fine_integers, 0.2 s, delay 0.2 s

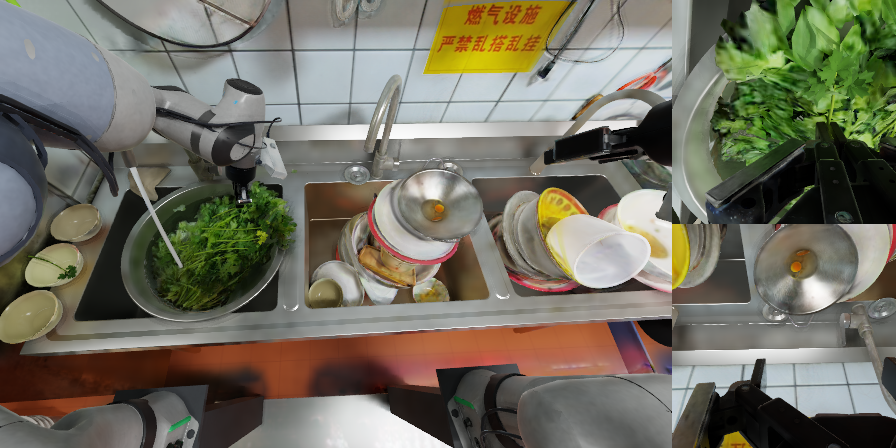R 353 -404 634, 51 2 -86, -1 100 1, 88. L 523 230 290, -14 27 -95, -95 -31 5, 5. Camera 74 -3 937, 50 -6 -87, -6 -100 3
35287,-40408,63369,-81,26014,210,8800,52314,22961,28963,-24031,17526,4217,516

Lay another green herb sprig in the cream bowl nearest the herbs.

35285,-40408,63373,-81,26013,210,8800,51989,23185,31182,-24032,17525,4223,425
